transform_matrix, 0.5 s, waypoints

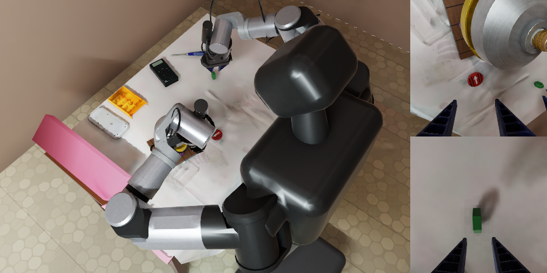R 525 -362 71, 27 -20 -94, -61 -79 0, 31. L 338 -4 191, 27 -30 -91, 82 -42 38, 46. Camera -42 415 1153, 32 -39 -86, -78 -62 -1
right matrix: 0.744 -0.611 0.270 0.525 -0.576 -0.791 -0.204 -0.362 0.338 -0.004 -0.941 0.071; gripper: 0.031
left matrix: 0.504 0.820 0.270 0.338 0.853 -0.424 -0.303 -0.004 -0.133 0.383 -0.914 0.191; gripper: 0.046

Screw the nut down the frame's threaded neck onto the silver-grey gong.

right matrix: 0.743 -0.612 0.271 0.525 -0.578 -0.791 -0.204 -0.362 0.339 -0.005 -0.941 0.071; gripper: 0.029
left matrix: 0.296 0.946 0.133 0.343 0.908 -0.235 -0.345 -0.023 -0.295 0.223 -0.929 0.202; gripper: 0.048
